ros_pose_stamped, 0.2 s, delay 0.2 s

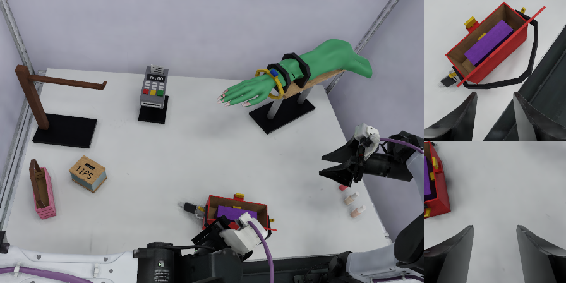R 275 -286 202, 43 83 -35, 89 -46 -1, 50. L 92 18 185, 61 -67 -42, -78 -60 -18, 44. Camera -118 200 859, 56 -21 -80, -11 -98 18
right_pose: {position: {x: 0.2746, y: -0.2860, z: 0.2020}, orientation: {x: -0.703, y: -0.423, z: -0.487, w: 0.299}}
right_gripper: {position: 0.0498}
left_pose: {position: {x: 0.0916, y: 0.0178, z: 0.1848}, orientation: {x: 0.734, y: -0.416, z: 0.509, w: 0.169}}
left_gripper: {position: 0.0435}

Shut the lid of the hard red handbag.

left_pose: {position: {x: 0.0851, y: 0.0002, z: 0.1813}, orientation: {x: 0.764, y: -0.206, z: 0.603, w: 0.102}}
left_gripper: {position: 0.0443}
